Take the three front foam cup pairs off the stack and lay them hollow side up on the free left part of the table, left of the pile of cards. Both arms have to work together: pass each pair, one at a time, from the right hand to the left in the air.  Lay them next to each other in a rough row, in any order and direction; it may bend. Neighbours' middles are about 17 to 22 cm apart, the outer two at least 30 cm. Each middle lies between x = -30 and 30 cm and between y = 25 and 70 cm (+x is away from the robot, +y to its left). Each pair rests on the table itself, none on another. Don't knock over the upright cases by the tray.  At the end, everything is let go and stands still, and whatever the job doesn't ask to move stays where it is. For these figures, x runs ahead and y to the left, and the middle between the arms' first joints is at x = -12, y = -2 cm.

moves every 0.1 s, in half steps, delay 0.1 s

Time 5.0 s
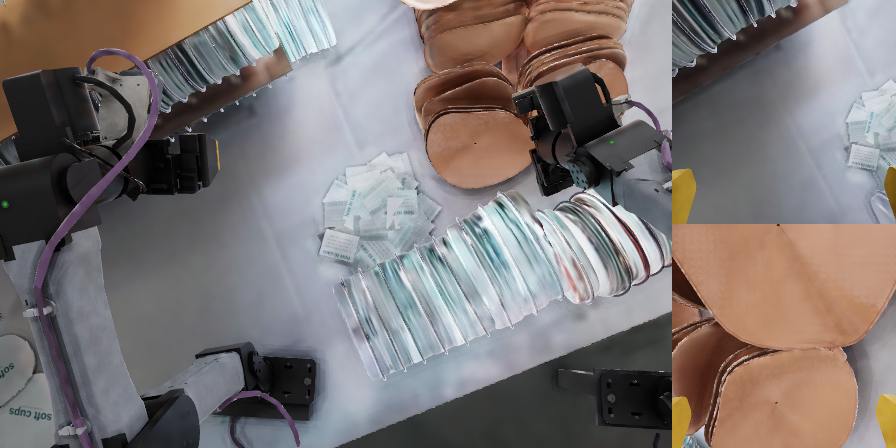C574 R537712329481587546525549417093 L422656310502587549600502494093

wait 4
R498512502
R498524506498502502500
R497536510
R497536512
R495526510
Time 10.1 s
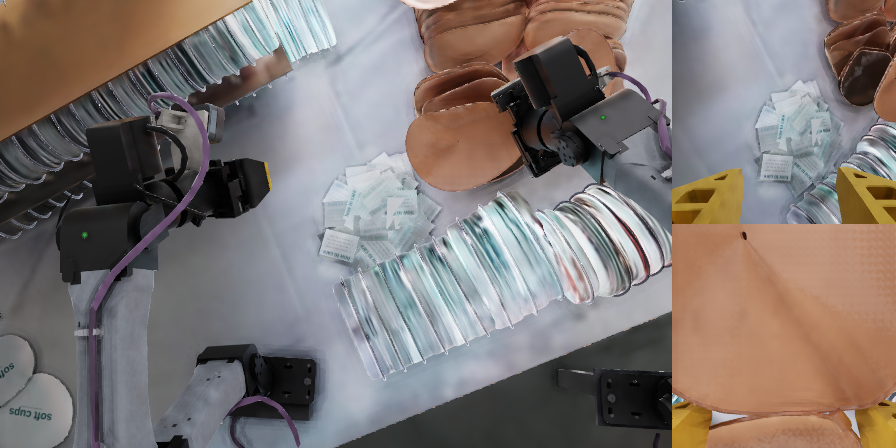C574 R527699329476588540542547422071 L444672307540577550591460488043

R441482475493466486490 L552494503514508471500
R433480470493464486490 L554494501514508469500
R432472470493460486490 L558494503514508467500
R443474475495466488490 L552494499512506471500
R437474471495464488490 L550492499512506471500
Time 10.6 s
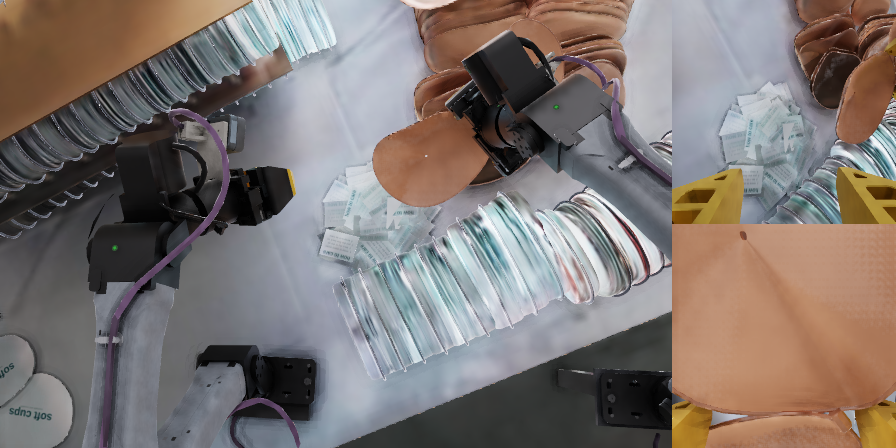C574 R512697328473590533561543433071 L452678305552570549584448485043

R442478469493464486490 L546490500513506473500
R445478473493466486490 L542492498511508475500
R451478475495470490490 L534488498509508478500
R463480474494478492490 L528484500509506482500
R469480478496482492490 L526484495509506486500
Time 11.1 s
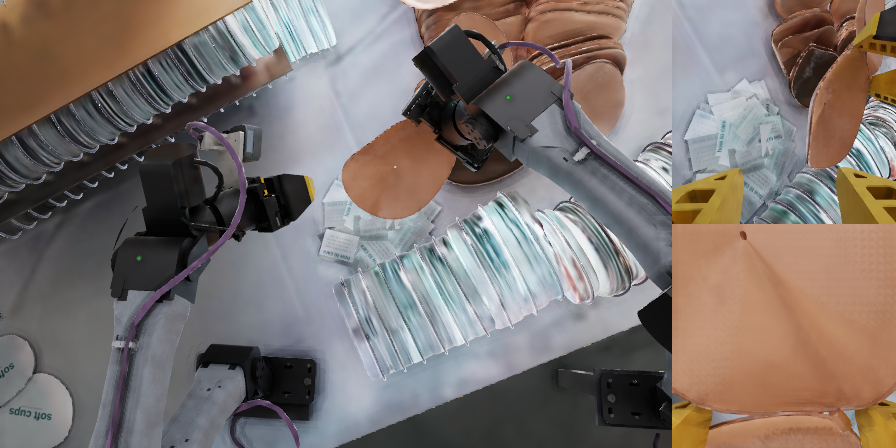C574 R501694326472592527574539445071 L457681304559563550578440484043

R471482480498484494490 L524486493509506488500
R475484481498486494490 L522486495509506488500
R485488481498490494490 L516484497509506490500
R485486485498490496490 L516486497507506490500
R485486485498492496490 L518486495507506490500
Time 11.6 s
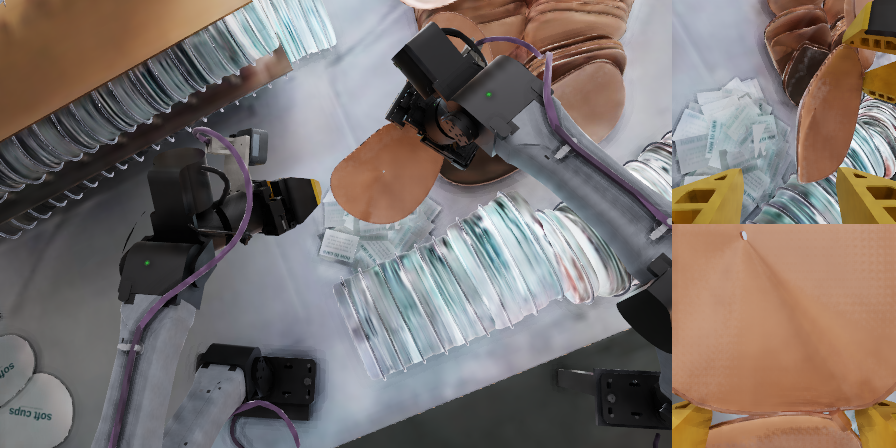C574 R496693326471592525577538449071 L459682304561562549577438483043

R481484487500492498490 L518490493507506490500
R479484485500490498490 L518490493507508490500
R483486485500492496490 L516488495507508490500
R487486485498492496490 L516484497507506490500
R493488486498494496490 L514482497506506492500
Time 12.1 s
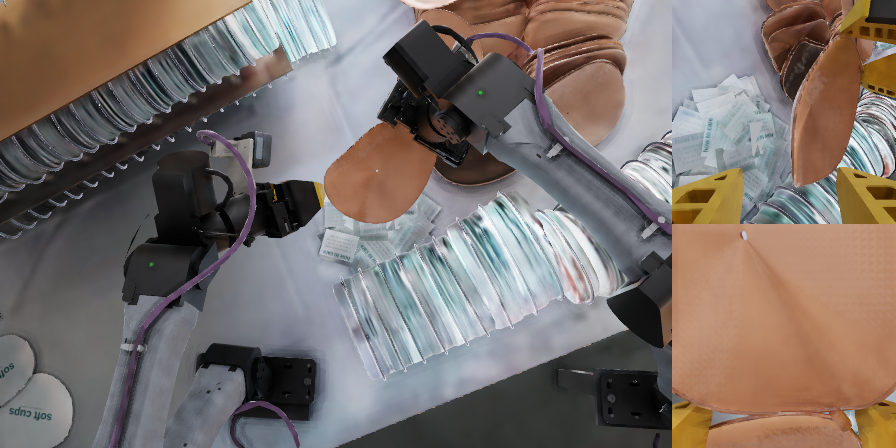C574 R493692326470592526579539452071 L460684303562561549576437483043

R497490484498496496490 L514482497506506492500
R497490484 L512482497506506492500
R497490484 L512482497506506492500
R497490484 L510484497506504494500
R497492486 L508488498504504496500
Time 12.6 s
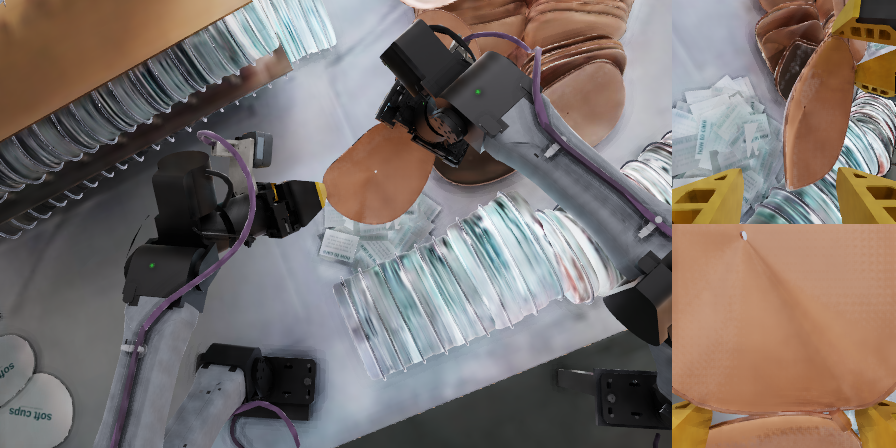C574 R493691325471592525579538453070 L461682303565559549574435480043

R498494492 L504496498
R502498498
hold
hold
hold
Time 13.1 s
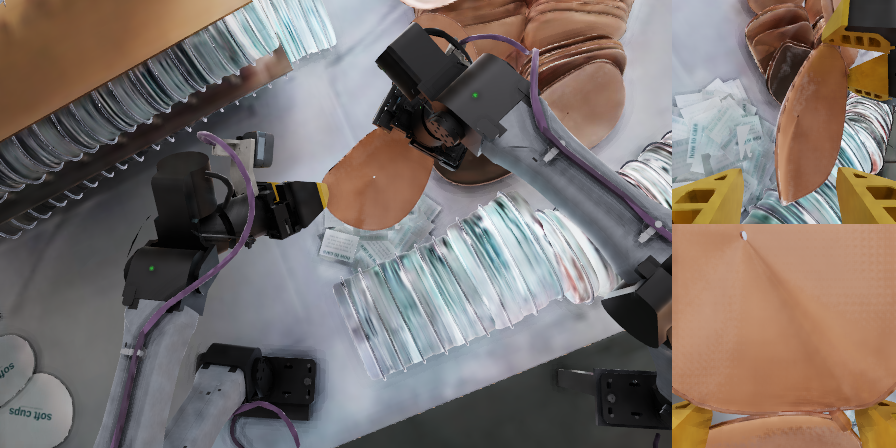C574 R493690324471593524580537453070 L462681302566558548573435479043

L505506516502498498500
L512510531506496496500
L524522535504496496500
L530532536500496500500
L526532533
L520528531500494504500
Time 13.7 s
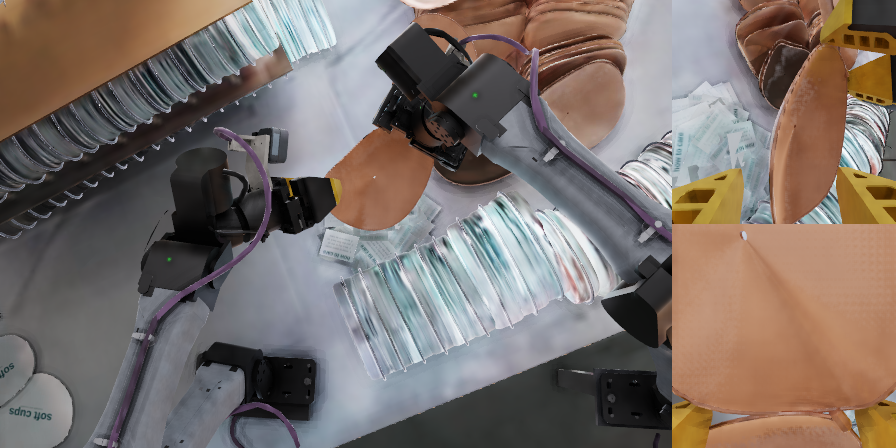C574 R493690324471593524580537453070 L467685305569556546570432477043

L511524527500494504500
L507522522500494506500
L499516516500494506460
L497512514500494506460
L493510514500492506480
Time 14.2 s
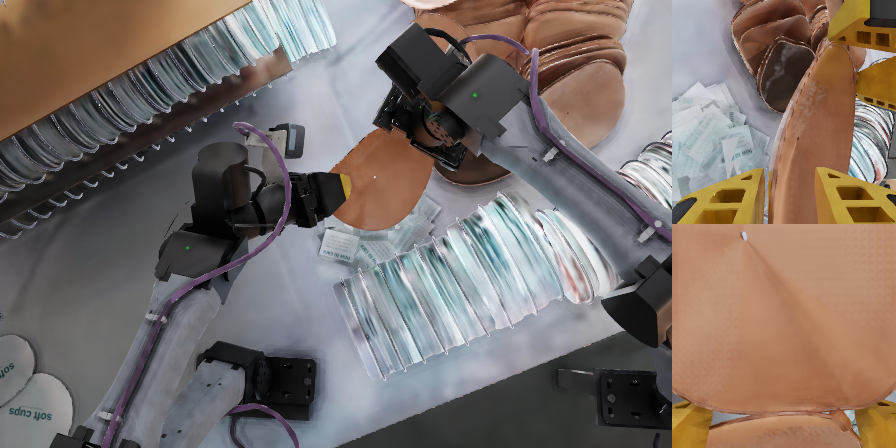C574 R493690324471593523581537454070 L469689307567558546572433479005

L501498510
L501498510
L501498510
R498496500500502502523 L499498510
R498494498500500502523 L500498508
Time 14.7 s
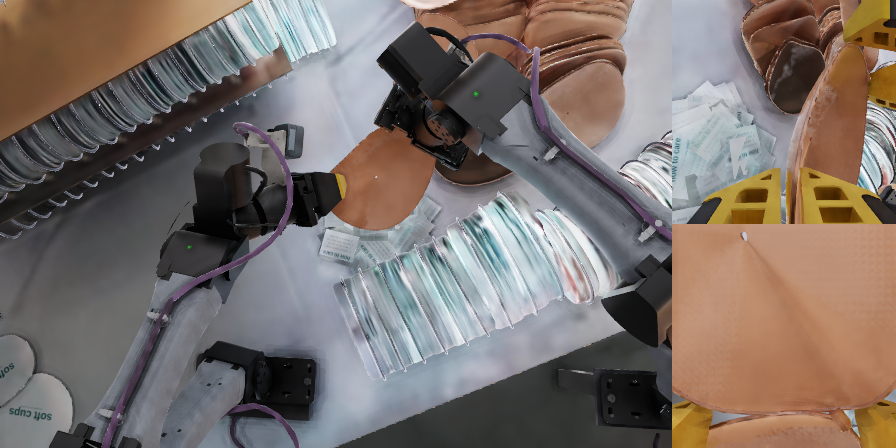C574 R494691324472593524581536454076 L469689308567558547572433480005

R502478494500500502516 L500498506
R507462490 L498496504
R513446485 L496496504
R519440477 L496496504
R525458485498508504500 L485504487498504498497
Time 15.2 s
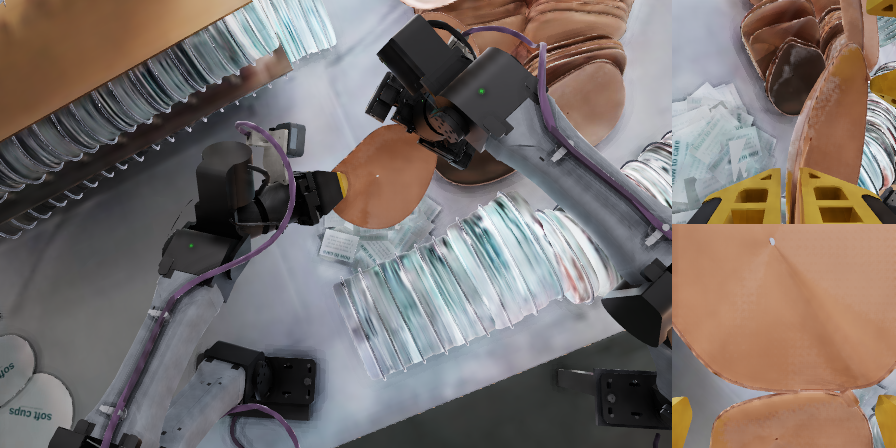C574 R493684325470591527580540455092 L470690308567558547572433480004

R526476497500514508500 L474512469494508496497
R536494500500522508500 L457522450492512494497
R546490504503528512500 L444534429488514491497
R547474513509530517500 L446540419484516491497
R553466519513532519500 L446540419485514489497
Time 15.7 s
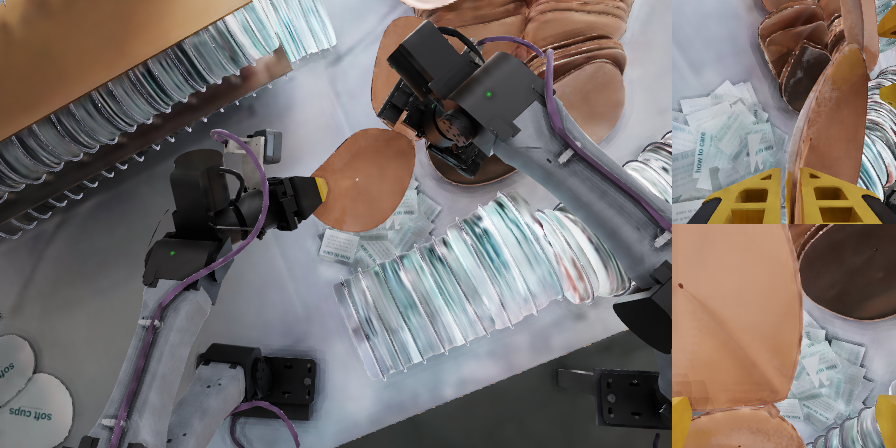C574 R499689323473593525575536445092 L459692305566557548571432482004

R555470519513532519500 L446540419485512489497
R559480517511534517500 L442540419485510487497
R545478516509526513500 L472528428489514487497
R549482517511530513500 L476528431487512485497
R557486517511532513500 L469530434485510483497
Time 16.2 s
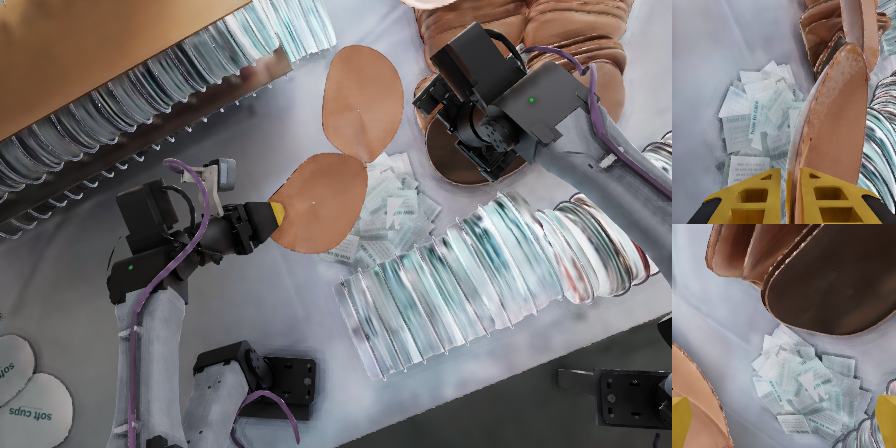C574 R507691326472591530563541434092 L445697299566558548571432485004

R563490511509532511500 L465528440485504483497
R571486518511538513500 L463522440487506483497
R573490520513540513500 L465510440491508483497
R563488515511536511500 L475502449493508482497
R561486519513534511500 L475500451493506482497
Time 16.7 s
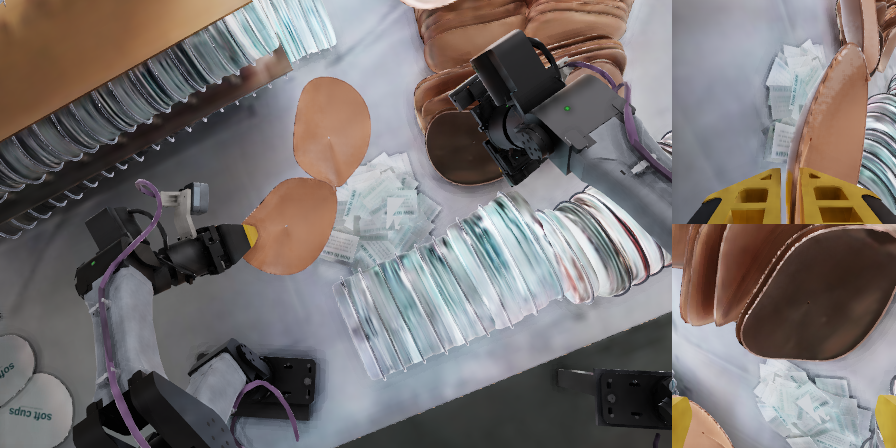C574 R520696326475591534547542422092 L430705293563561547571430496004

R557486523515534511500 L471502448491506481497
R563490519513534511500 L461506448487502479497
R559498523513530511500 L456514456487496481497
R555506525516526509500 L460516464489492481497
R547510525516522507500 L461516472489488479497
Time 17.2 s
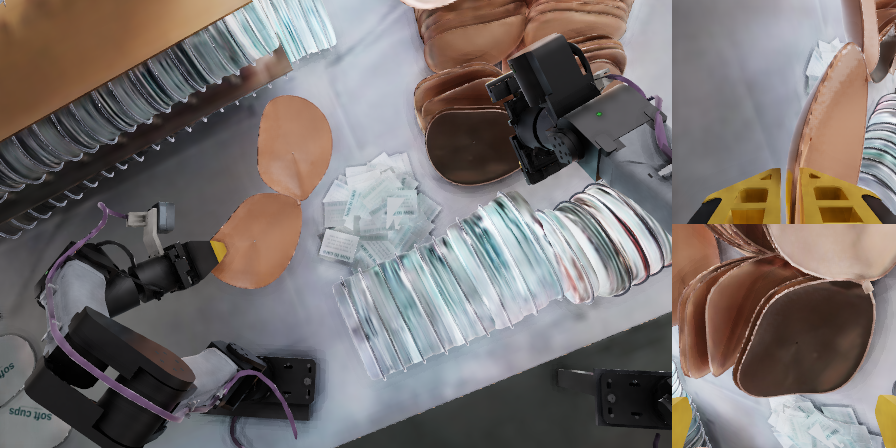C574 R530703330478589540530545416092 L414711288562561549569428502004

R539504522516518507500 L473508477491490479497
R529504520514514505500 L491512483493490480497
R523508515512510503500 L507516488495490480497
R519512511510508501500 L514518493495490480497
R518514509508506500500 L521518491495490478497
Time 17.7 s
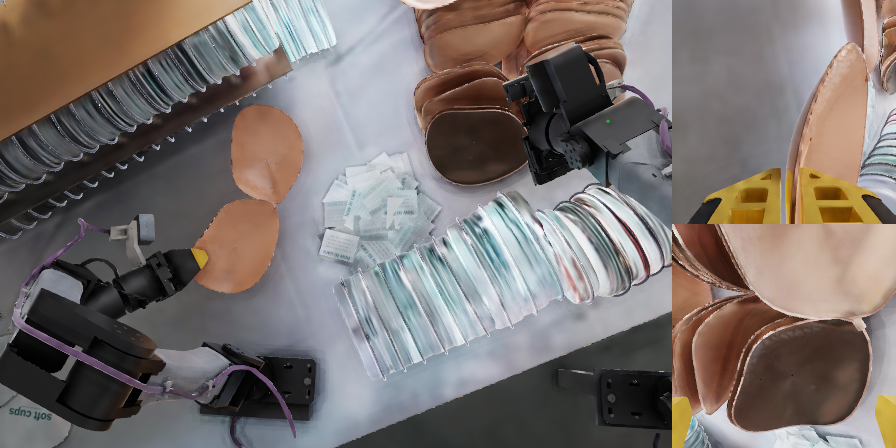C574 R533708331479588542526547416092 L408716288560561552568427507004

R518514509506506500500 L525514489493488476497
R518510507504506498500 L527506489493490476497
R518512505502506498500 L533500488491490473497
R518518501500506498500 L539498484492492472497
R520524499498506496500 L545498482490492467497
